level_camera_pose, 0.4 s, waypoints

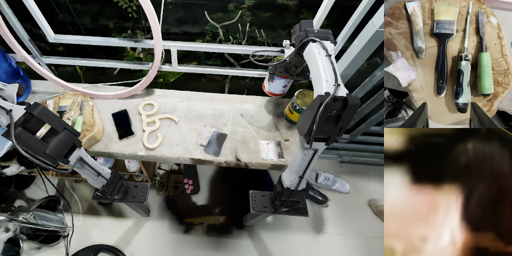R 361 629 594, 3 96 28, 100 -1 -7, 98. L -562 623 418, 1 85 52, 99 -8 12, 36. Camera 845, 0 86 51, 100 0 0
R590657399503596528600499493098 L359656354501585552599492512036

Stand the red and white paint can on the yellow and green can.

R590651398503595533600500493080 L359649354496583556599498510036
